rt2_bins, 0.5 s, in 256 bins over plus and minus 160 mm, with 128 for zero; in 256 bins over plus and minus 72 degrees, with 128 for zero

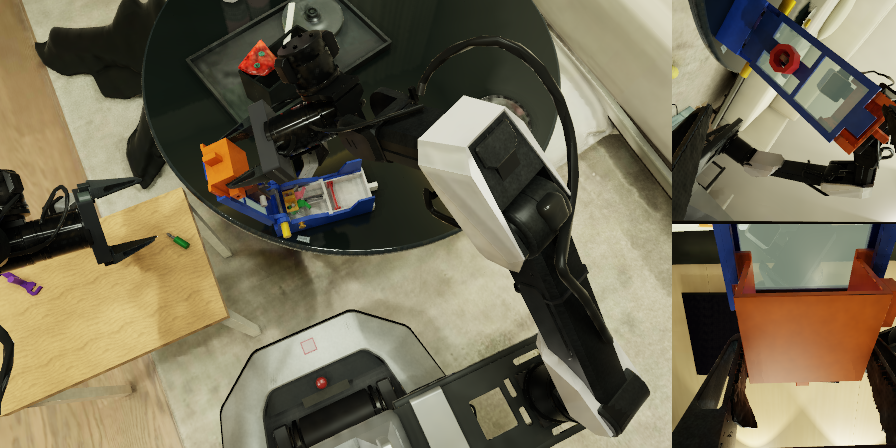R 469 -2 238, 12 94 -33, -99 13 0, 60. L 485 150 157, 10 -92 -38, 55 -27 79, 100. Camera 157 -33 742, 31 -13 -94, -39 -92 0

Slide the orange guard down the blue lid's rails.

0 127 125 120 128 128 128 135 128 128 128 128 128 128 0
